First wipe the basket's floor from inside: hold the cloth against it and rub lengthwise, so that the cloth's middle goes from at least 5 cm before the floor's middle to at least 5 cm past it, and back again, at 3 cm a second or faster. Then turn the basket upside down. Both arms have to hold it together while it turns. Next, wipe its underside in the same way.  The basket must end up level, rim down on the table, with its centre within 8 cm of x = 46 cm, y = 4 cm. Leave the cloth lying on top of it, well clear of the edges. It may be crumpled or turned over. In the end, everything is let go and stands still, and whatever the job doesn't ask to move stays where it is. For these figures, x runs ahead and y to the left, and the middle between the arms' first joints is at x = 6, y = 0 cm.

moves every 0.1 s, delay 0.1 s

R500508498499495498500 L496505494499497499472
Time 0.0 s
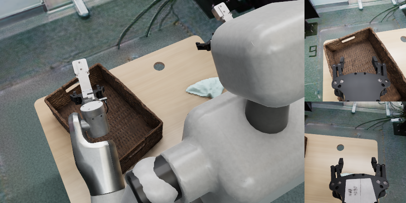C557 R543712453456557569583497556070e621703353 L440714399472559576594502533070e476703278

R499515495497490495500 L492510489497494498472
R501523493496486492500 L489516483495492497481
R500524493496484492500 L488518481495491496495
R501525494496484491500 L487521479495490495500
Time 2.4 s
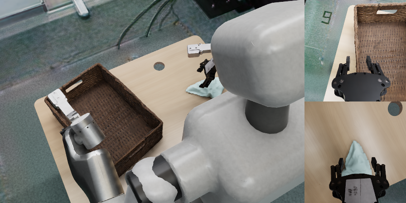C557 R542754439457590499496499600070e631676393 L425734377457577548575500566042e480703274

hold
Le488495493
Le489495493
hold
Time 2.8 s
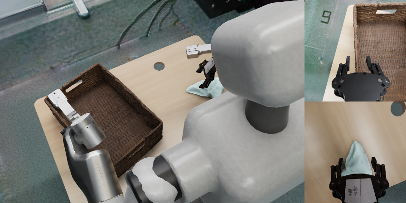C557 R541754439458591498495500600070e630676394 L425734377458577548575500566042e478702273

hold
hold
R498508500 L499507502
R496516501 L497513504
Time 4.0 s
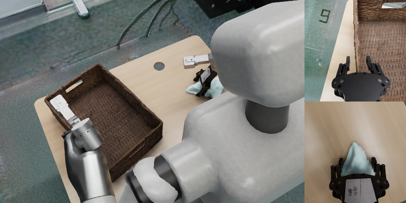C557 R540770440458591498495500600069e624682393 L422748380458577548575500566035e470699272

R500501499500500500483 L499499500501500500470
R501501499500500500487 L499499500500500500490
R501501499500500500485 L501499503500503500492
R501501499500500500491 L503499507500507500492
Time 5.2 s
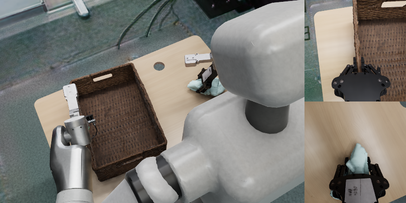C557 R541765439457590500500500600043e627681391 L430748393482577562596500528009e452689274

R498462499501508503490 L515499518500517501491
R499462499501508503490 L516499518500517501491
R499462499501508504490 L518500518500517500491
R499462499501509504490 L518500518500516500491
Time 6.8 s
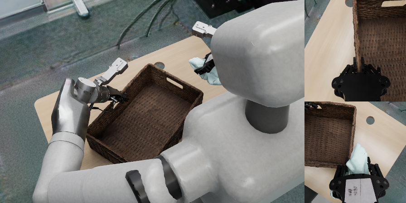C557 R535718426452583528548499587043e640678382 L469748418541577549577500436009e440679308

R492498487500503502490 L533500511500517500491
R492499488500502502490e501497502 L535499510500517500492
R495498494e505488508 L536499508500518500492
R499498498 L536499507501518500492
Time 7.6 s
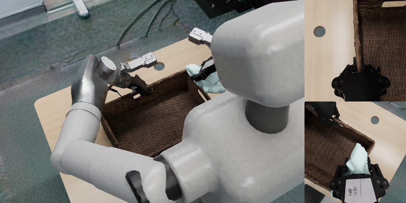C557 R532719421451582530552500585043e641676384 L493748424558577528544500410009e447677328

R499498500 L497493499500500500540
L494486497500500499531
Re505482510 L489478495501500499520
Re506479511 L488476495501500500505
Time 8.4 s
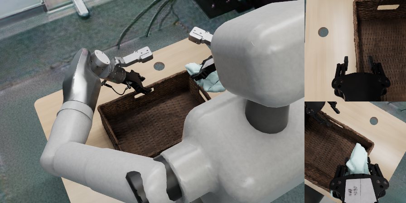C557 R532718421451582530552499586043e642670388 L489738421558577528543500410051e443673325

Re503486507 L494488498
R502499502 L496490498
L496491499e493490499
L497491499e493489499
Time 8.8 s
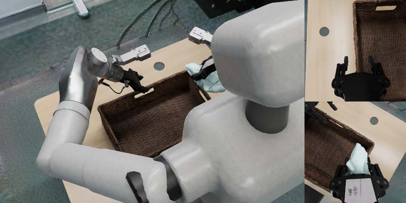C557 R532718421451582530552499586043e643667389 L487735421558577528543500410051e441672324

L495493498
L496493498
Re502491504 L498495499
Re501491504 L499497500
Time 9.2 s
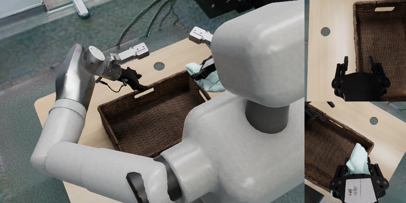C557 R532718421451582530552500586043e643666390 L486732420558577528543500410051e439669324

hold
hold
hold
hold
hold
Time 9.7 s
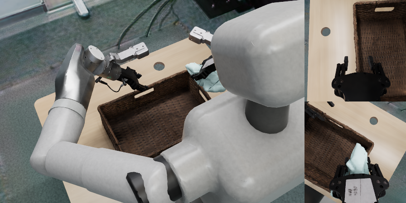C557 R532718421451582530552499586043e643664391 L485732420558577528543500410051e439669324

hold
hold
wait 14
R490501491 L496498493498497496500
R480502483 L491497486496494493500
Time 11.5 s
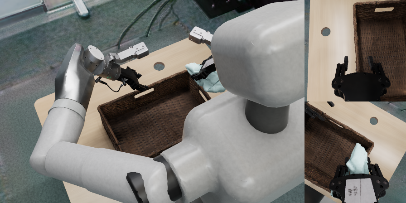C557 R532718421452582531552499585043e642665391 L486731420559576528544499410051e438669322

R471502475 L483498478494490490500
R469502475 L481496474493488487500
R470508476 L479496471492488486500
R472514478e473519504 L479497471492488487500
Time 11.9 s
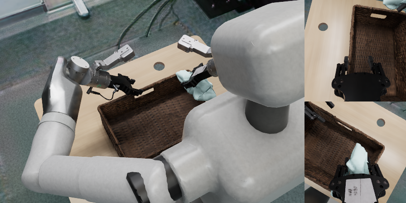C557 R522719412451582531552499585042e633674393 L480728411567568531554484417051e435670313

R479525485e480515501 L479497472492488487500
R483531490 L480497472492488487500e491493470
R490536495 L480497472491488487500e492491470
R494539496 L479498470491488487500
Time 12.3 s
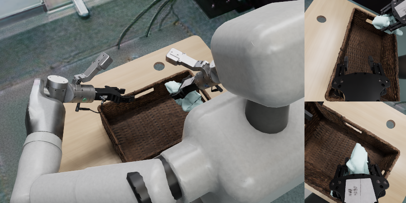C557 R514728408450581531552499586042e625680393 L472725401574557536562465430051e432669301

R498540500 L479497471492488487500
R499540500 L479498471492488487500
R499540501 L480497471492488487500
R498540500 L480498470491488486500
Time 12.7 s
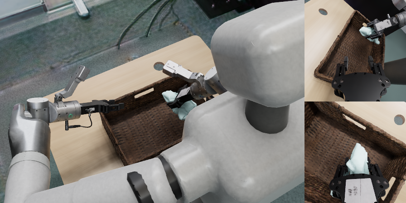C557 R512743408450581530552499586042e624683391 L465723390577546543563445445051e431666289

R499540500 L480498470491488486500
R499539500 L479498471491488487500
R499537500e493512490 L479499470491488487500
R499535500e492512490 L480499470492488487500
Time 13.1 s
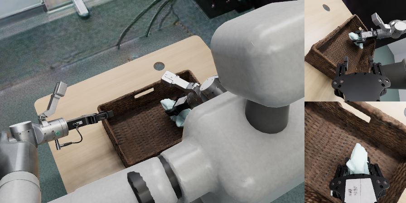C557 R511757409450581530551499586042e621686390 L457720379578535552558428462051e430662278

R499528499 L480505470491488487500
R500521500 L481509469491489487500
R492511495 L488520474491489486500
R485505491 L493529478491488486500
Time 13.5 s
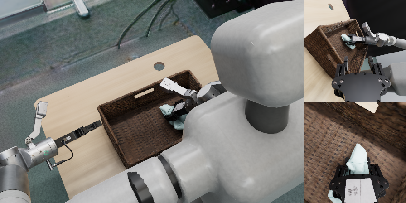C557 R509766409451582530552499586042e618690387 L450720369575526562547414479051e431658271

R477503486 L503535487491488486500
R474503484 L508537494491488486500
R472503482 L511535498492490487500
R472503482 L510533498492491488500
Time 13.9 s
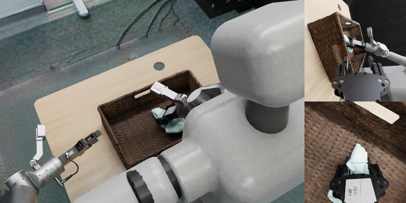C557 R500767405451581531552499585042e610694386 L450732365567519571531405495051e433663270

R469503481 L507526499493492490500
R468503481 L507522498495494492500
R473503483e474511486 L505516498496496494500
R473503483e474510485 L504511498497497496500
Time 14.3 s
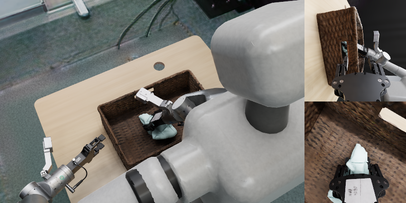C557 R488767399451581531552499586042e598697383 L452740366562516577519402505051e436669271

R470504482 L502507499498498498500
R473503482 L502506499
R479503486 L501504499
R481503489 L500503499
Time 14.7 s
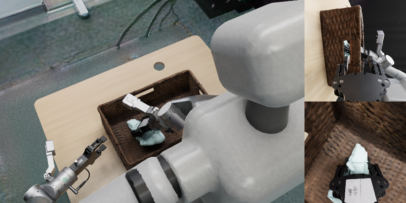C557 R477767393451581530552500585042e589700378 L453742366561515578516402507051e437670271

R497503496 L500503499
R513503504 L501502499
R526503512 L501502499
R530504514
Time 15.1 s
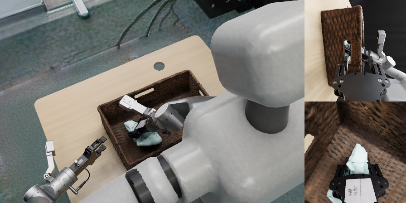C557 R477767392450581530551500586042e588700378 L453743365561516578516402507051e437670271

R532504515
R533504514
R533504514
R533504514
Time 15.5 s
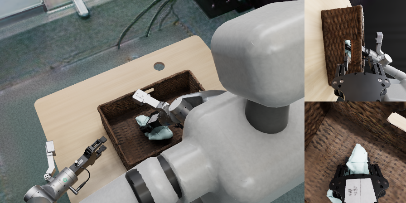C557 R488767398450581530551500586042e599698381 L453743365561516578516402508051e437671271

R533504515
R533504515
R533504515e528494499 Le503503497
R533504514e528493498 Le503503497
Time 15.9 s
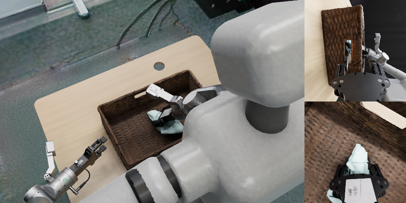C557 R499767404450581530551500586042e610695384 L453743365561516578516402508051e437671271

R530505512
R527504512
R517495509
R510486507
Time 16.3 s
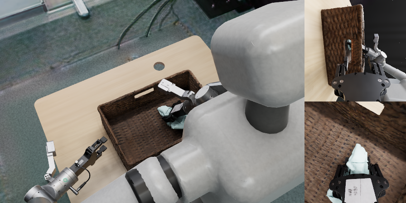C557 R509767408450582530551500586042e618692384 L453743365561516578515401508051e438671271

R503473506
R501465509
R500461510
R500462510
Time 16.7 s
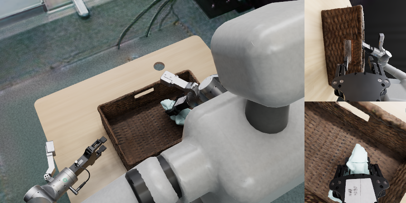C557 R511757410452582529552500586042e621689386 L453743365561516578516402508051e438671270

R500462510e504497501
R501462510e503497502
R501462509
R501463509
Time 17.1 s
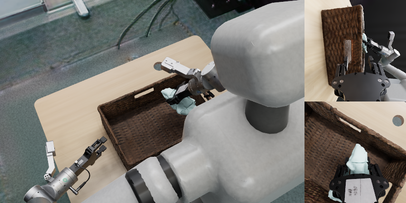C557 R512742413451582529551500586042e622688387 L453743365561516578516402508051e438671270

R500476508
R500479507
R502479505e501488513
R500476508e501485516
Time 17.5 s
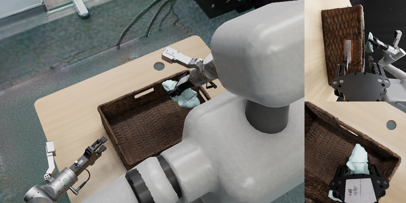C557 R512732415451582529552500586042e622686389 L453743365561516578516402508051e438671270

R500485507
R500488504
R501489502
R500488504e502487511
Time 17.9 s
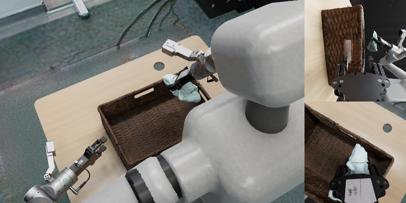C557 R512726417451582529552500586042e622682393 L453743365561516578516402508051e438671270

R500490504e503485512
R501491505
R501492503
R501492502
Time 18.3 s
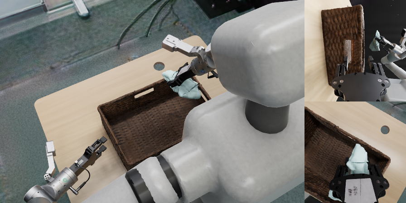C557 R512722417451582530552500586042e623678397 L453743365561516578516402508051e438671270

R500492503e502489508
R500495503e502490507 Le503503497
R501498503 Le503503497
hold
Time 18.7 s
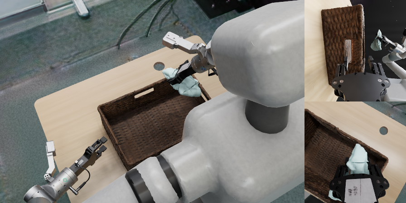C557 R512720418451582530552500586042e623676398 L453743365561516578516402508051e438672270

hold
hold
hold
hold
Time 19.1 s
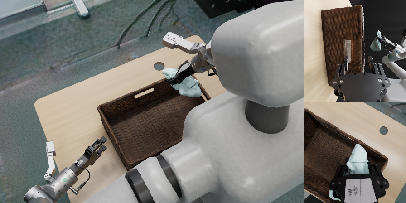C557 R512720418451582530552500586042e623675399 L453743365561516578516402508051e438672270

hold
hold
R508499510500498500490 L509501504
R517498519499497499490 L518502509500499500500
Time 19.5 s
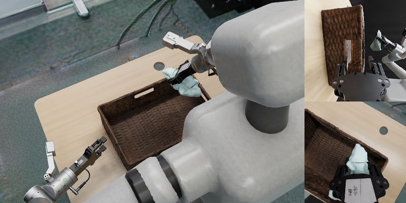C557 R512720418451582529551500586042e624675399 L453743365561516578516402508051e439672270

R525496530500498498490 L521500513
R525495532500498499490 L518501514
R526496532501498499490e522471502 L512500514
R526497532501497498490e519470502 L510499513
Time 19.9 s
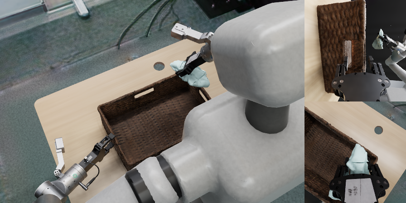C557 R521719427450583525546501589042e631668399 L460745370560517578516402509051e440674270

R527497532501497498490 L507499510
R527496533500498498490 L506499509
R527497532500497498490 L503501506501500500460
R526497532500497498490 L501502503501500499460
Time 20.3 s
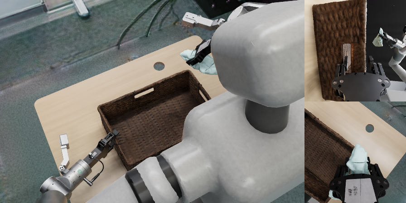C557 R530718438450584522540500592042e638658399 L463745373560516578516402508046e441676271

R526501531500498498490 L500503501500500500460
R525503531500498499490 L500500501500500500468
R523510529500497499490 L500499501500500500467
R522516529500497498490 L500499501500500500467
